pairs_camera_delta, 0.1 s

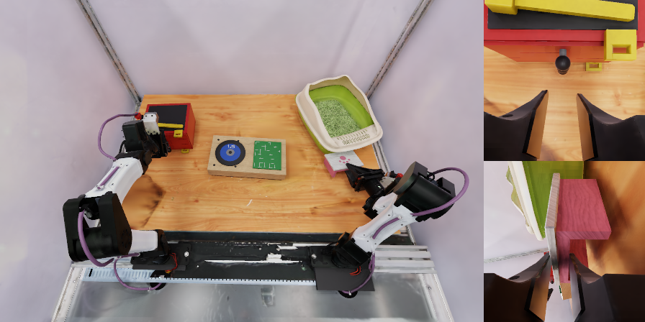R 422 27 896, -20 -71 67, 4 68 73, 19. L -315 -54 889, -1 -36 93, 100 -3 -1, 35. Camera 854, -2 -50 -86

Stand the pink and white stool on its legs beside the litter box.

R: position x=+0 y=+0 z=+0 grip=+39 | L: position x=-1 y=-9 z=+6 rotation rx=+0.4 ry=+0.1 rz=+0.4 grip=+1
